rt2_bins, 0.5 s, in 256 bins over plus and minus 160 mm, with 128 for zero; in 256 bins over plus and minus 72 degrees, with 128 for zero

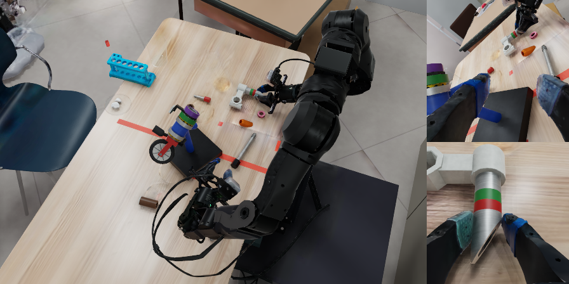R 224 -264 20, 88 -4 -47, 0 -100 9, 24. L 197 138 171, -2 -100 -9, -72 8 -69, 40. Camera -20 739 1240, 21 -52 -83, -93 -38 0

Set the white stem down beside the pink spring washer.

0 129 128 123 128 127 128 255 128 128 128 128 128 128 142
